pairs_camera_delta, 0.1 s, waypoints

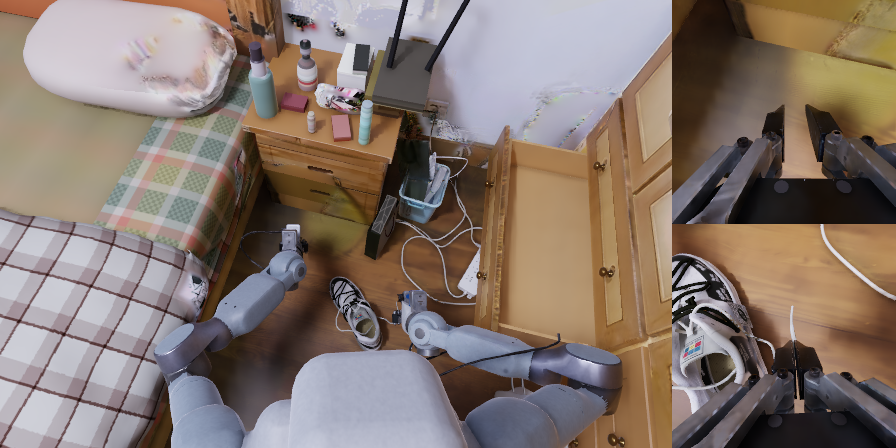R 202 284 1342, -9 6 99, 100 0 9, 3. L -136 49 1439, -1 -25 97, 100 0 1, 20. Camera 1448, 1 -47 -88

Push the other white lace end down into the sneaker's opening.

R: position x=-25 y=+7 z=-19 rotation rx=-7.4 ry=-7.0 rz=-11.1 grip=-3 | L: position x=+0 y=-1 z=-1 rotation rx=+0.0 ry=+0.1 rz=+0.0 grip=+1
